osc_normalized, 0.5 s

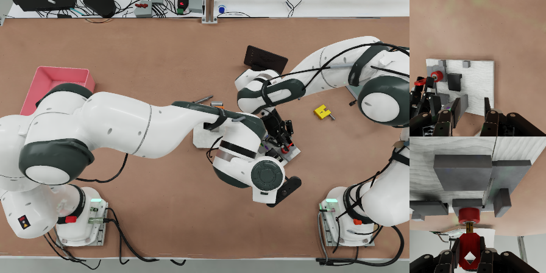R 225 -313 82, -63 -59 -50, 67 -74 2, 30. L 109 -184 169, 26 -22 -94, -57 75 -34, 36. Camera -96 30 1036, 36 0 -93, 0 -100 0

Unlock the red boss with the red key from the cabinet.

[0.004, 0.004, -0.049, 0.000, 0.000, 0.000, 1.00, 0.000, 0.000, 0.000, 0.000, 0.000, 0.000, 0.19]
